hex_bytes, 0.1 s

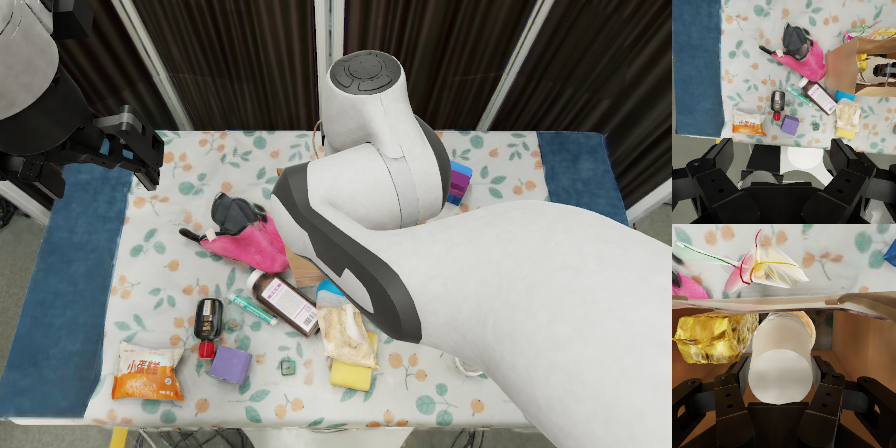R 21 676 306, 0 100 -2, 100 1 9, 54. L -234 396 218, 1 100 0, 100 0 8, 85. Camera 860, -1 92 40, 100 2 0

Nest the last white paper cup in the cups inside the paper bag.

8008008008008008005A4800800800800800800011
